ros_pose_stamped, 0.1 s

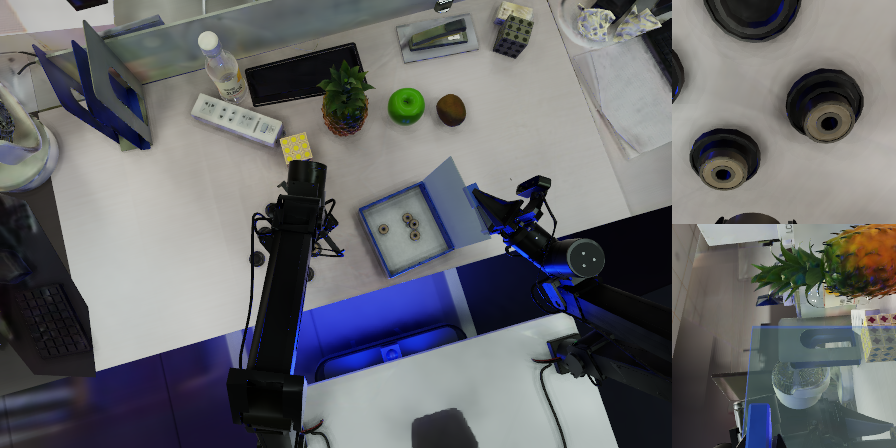R 348 -151 174, 82 57 5, -2 12 -99, 8. L 406 132 53, 12 -9 -99, 91 40 7, 20. Camera 274 132 882, 13 -4 -99, -26 -96 1
right_pose: {position: {x: 0.3482, y: -0.1508, z: 0.1742}, orientation: {x: -0.592, y: 0.354, z: -0.301, w: 0.658}}
right_gripper: {position: 0.0081}
left_pose: {position: {x: 0.4058, y: 0.1317, z: 0.0527}, orientation: {x: 0.549, y: 0.833, z: -0.006, w: 0.075}}
left_gripper: {position: 0.0203}

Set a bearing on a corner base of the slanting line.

right_pose: {position: {x: 0.3474, y: -0.1494, z: 0.1725}, orientation: {x: -0.595, y: 0.355, z: -0.295, w: 0.658}}
right_gripper: {position: 0.0000}
left_pose: {position: {x: 0.4228, y: 0.1595, z: 0.0543}, orientation: {x: 0.504, y: 0.857, z: -0.037, w: 0.103}}
left_gripper: {position: 0.0090}
